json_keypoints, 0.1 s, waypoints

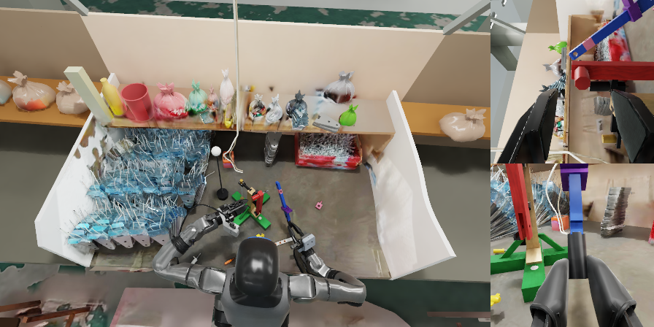R 253 -134 104, 82 56 13, 57 -82 0, 15. L 266 56 254, 55 -83 -1, -1 1 -100, 45. Camera -134 31 1120, 56 4 -83, 7 -100 1
{"right": {"points": [154.8, -201.8, 88.9, 242.9, -120.0, 104.5, 262.7, -148.7, 104.4]}, "left": {"points": [199.0, 156.1, 255.8, 265.4, 56.7, 221.7, 265.8, 55.9, 286.8]}}

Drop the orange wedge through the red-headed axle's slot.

{"right": {"points": [151.8, -201.8, 87.1, 243.1, -124.6, 101.7, 254.7, -140.9, 101.5]}, "left": {"points": [200.1, 159.1, 254.7, 269.2, 61.3, 220.6, 269.7, 61.1, 286.9]}}
